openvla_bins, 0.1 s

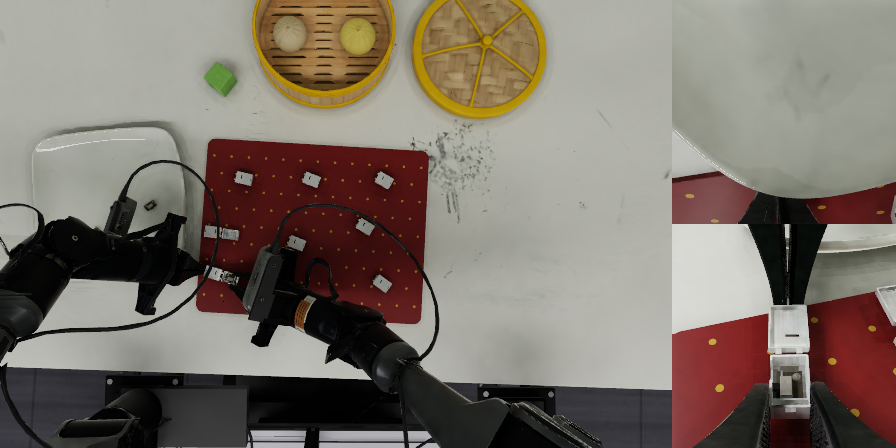R -148 90 666, -82 -24 52, 30 -95 5, 15. L -217 68 669, 42 17 89, 31 -95 4, 0. Camera 696, 1 -5 -100

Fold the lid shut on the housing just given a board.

128 128 128 128 128 128 16 130 128 128 128 128 128 0
